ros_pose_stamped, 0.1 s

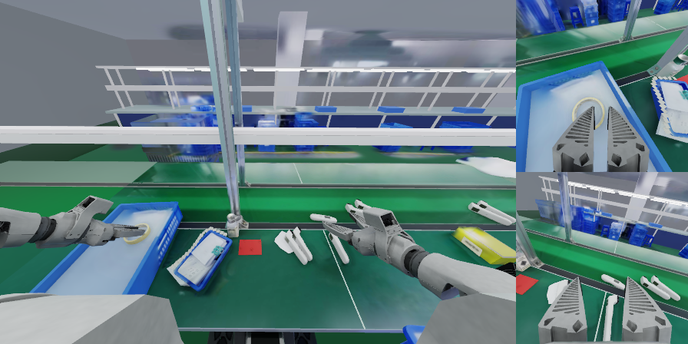R 247 -283 194, 85 13 -51, 25 -95 17, 104. L 243 502 134, 55 -19 -81, -35 -94 -1, 32. Base. Camera -115 26 642, 84 0 -54, 0 -100 0
right_pose: {position: {x: 0.2465, y: -0.2827, z: 0.1938}, orientation: {x: 0.855, y: 0.151, z: 0.497, w: 0.012}}
right_gripper: {position: 0.1036}
left_pose: {position: {x: 0.2426, y: 0.5018, z: 0.1342}, orientation: {x: 0.936, y: -0.170, z: 0.303, w: 0.047}}
left_gripper: {position: 0.0318}
base: {forward: 0.0000, left: 0.0000, turn_left: 0.000}

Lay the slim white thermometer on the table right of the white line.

right_pose: {position: {x: 0.2672, y: -0.2912, z: 0.1774}, orientation: {x: 0.859, y: 0.234, z: 0.456, w: 0.010}}
right_gripper: {position: 0.0948}
left_pose: {position: {x: 0.2388, y: 0.5030, z: 0.1699}, orientation: {x: 0.936, y: -0.170, z: 0.303, w: 0.047}}
left_gripper: {position: 0.0341}
base: {forward: 0.0000, left: 0.0000, turn_left: 0.001}
